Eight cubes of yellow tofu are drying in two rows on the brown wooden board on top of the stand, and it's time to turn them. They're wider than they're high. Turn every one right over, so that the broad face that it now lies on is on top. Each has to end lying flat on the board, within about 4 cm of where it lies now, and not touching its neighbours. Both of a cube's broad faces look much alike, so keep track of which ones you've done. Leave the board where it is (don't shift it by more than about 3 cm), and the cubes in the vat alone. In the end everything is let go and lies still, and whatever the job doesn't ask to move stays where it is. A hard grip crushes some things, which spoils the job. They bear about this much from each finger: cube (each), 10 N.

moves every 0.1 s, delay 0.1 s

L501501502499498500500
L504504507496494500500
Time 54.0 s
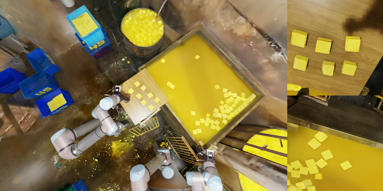C581 R628754183528587540419499559087 L462758298527589536419501558087

L508509516491486499500
L512515526486477498500
L516523537481468498500
L518532549476459498500
L518542559473452498500
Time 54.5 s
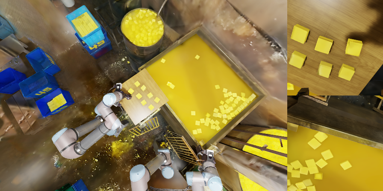C581 R628754183528587540419499559087 L465762305522593530409509539087

L515553567471447499500
L511562573470443499500
L506569576470441500500
L500574575471442501500
L495575570473445502500
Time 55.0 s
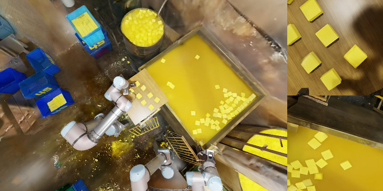C581 R628754183528587540419499559087 L469779326511599509403513480087

L491571562476451502500
L489562551480459503500
L490547538485469502500
L493531525490480502500
L496518514494488501500
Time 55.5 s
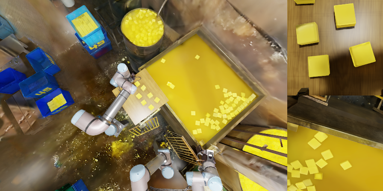C581 R628754183528587540419499559087 L466798341509599492421502438087

L498510507497494500500
L499505504498497500500
L499502502
hold
hold
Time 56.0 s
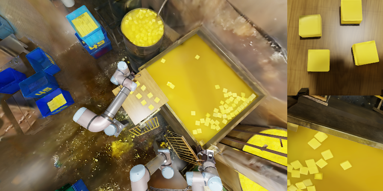C581 R628754183528587540419499559087 L466800343509599489425500434087

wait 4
L501503499501500502500
L503510496503500507500
L506520492506500514500
L510530488511501521500
L513536486517501527500
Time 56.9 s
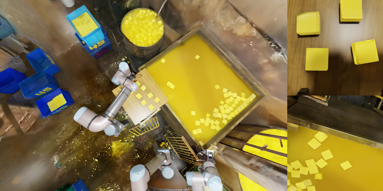C581 R628754183528587540419499559087 L466803342502600491425496434087

L517537486523501530500
L520534487529501531500
L524527489534502530500
L527518491537503526500
L528509492537504521500
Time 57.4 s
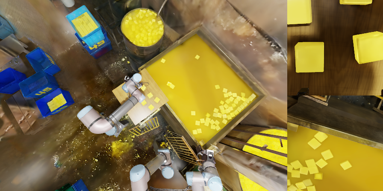C581 R628754183528587540419499559087 L472814338470594518427489433087

L527502494534505515500
L522498495527505510500
L515497497518503506500
L509497498511502503500
L505498499506501501500
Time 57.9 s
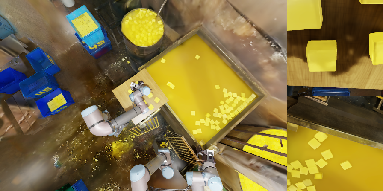C581 R628754183528587540419499559087 L478815337459580544425498434087

L503499499
hold
hold
hold
hold
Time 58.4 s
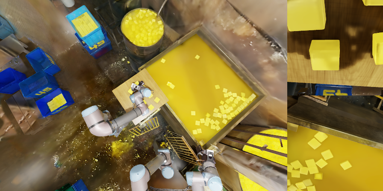C581 R628754183528587540419499559087 L479815337460579547425500434087

hold
hold
L500503502500500501479
L501507505501500502479
L502510507502500503479
L502513510503501503490
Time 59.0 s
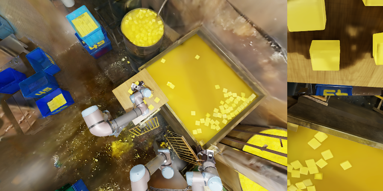C581 R628754183528587540419499559087 L479815337459578547424500434081

L503515511504501503485
L503516511504501504500
L503517511504501504500
L503517511504501504500
L503517511504501504500
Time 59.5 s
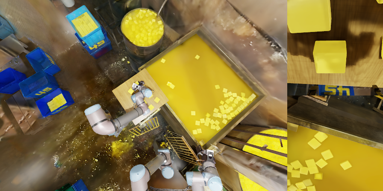C581 R628754183528587540419499559087 L480819340457575551424500435065

L503517511504501504500
L503517511504500504500
L503517510504500504500
L503518509504500504500
L503518508504501504500
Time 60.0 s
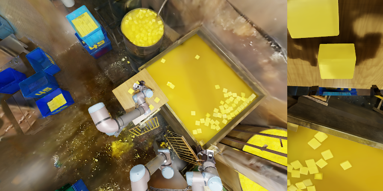C581 R628754183528587540419499559087 L481824344454571554424500435065

L502519506503501503500
L501520505
L501520503
L500521502
L500520501
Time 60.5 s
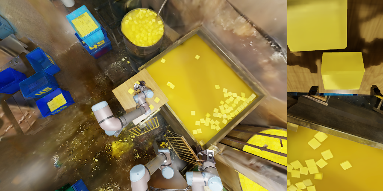C581 R628754183528587540419499559087 L482830345453568556423500436065

L500520500
L500516500
L500514500
L500512500
L500508500501500501482
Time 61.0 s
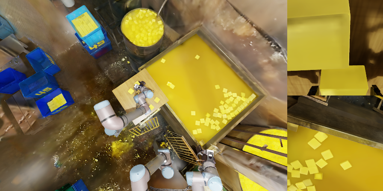C581 R628754183528587540419499559087 L482834345453568556423500436065

L500506500501500501482
L500503500500500500482
L500502500
L500498500494500495489
L500494499488500491500
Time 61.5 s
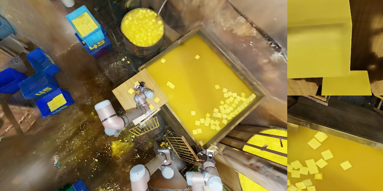C581 R628754183528587540419499559087 L482836345453568556423500436048

L500491499482500486500
L501488499478500482500
L502488499476500479500
L503490499475500478500
L503492499474500477500
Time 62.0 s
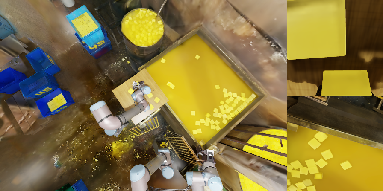C581 R628754183528587540419499559087 L482834345466585540423499436048

L503493499474500477500
L502495499473500477500
L502495499473500477500
L502497499473500477500
L502499499473500477500
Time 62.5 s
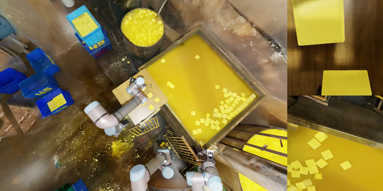C581 R628754183528587540419499559087 L482832344488598514423499436048

L502500499473500477500
L502500499473500477500
L502500499473499477500
L502501499473499477500
L502501499473499478500
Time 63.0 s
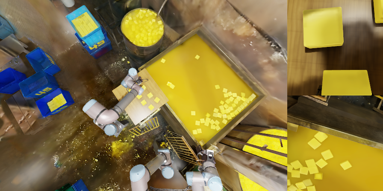C581 R628754183528587540419499559087 L483833343512598485423500436048

L501502499474500478500
L501501500479500483500
L501501500482500484500
L501502500483499486500
L501502500483499486500
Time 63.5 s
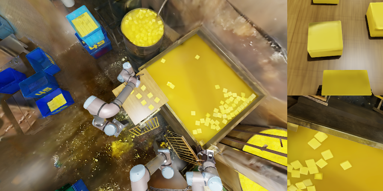C581 R628754183528587540419499559087 L483833343530588463423500436048

L500502500487499489500
L500502500488500490500
L500502501488500490500
L500503500488500490500
L500502501491500492500
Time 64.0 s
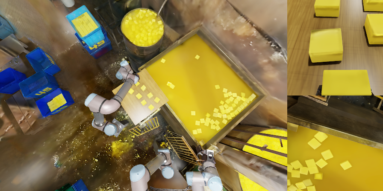C581 R628754183528587540419499559087 L484834343540578451423500436048

L500502501494500495500
L500501501496500497500
hold
hold
hold
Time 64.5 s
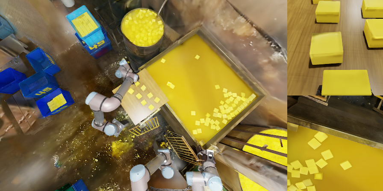C581 R628754183528587540419499559087 L484834343543573447423500436048

hold
L499501500503499503518
L499501500507499506518
L499502500513500511518
L500500500519500515518
